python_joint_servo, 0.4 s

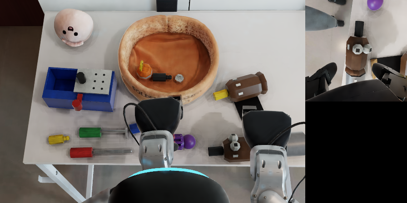R joints -4 -43 35 -31 -72 50 38, 257 -167 64, 1 1 -100, 98 18 1, 65, tips -19 45 129, -20 121 126, -50 44 58. L joints -25 2 -55 -5 81 67 -38, 282 -14 63, 1 -30 -95, 99 -15 5, 49, tips 12 54 125, 14 112 132, 46 41 54. Camera 1 3 849, 40 4 -92, 3 -100 -3
right.servo_j([-0.077, -0.757, 0.615, -0.546, -1.257, 0.879, 0.667])
right.gripper.move(0.065)
right.move_thumb(-0.019, 0.045, 0.129)
right.move_index(-0.020, 0.121, 0.126)
right.move_middle(-0.050, 0.044, 0.058)
left.servo_j([-0.437, 0.032, -0.958, -0.083, 1.421, 1.170, -0.669])
left.gripper.move(0.049)
left.move_thumb(0.012, 0.054, 0.125)
left.move_index(0.014, 0.112, 0.132)
left.move_middle(0.046, 0.041, 0.054)

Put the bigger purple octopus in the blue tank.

right.gripper.move(0.071)
right.move_index(-0.020, 0.120, 0.126)
left.servo_j([-0.446, 0.019, -1.008, -0.064, 1.377, 1.227, -0.646])
left.gripper.move(0.055)
left.move_thumb(0.012, 0.055, 0.125)
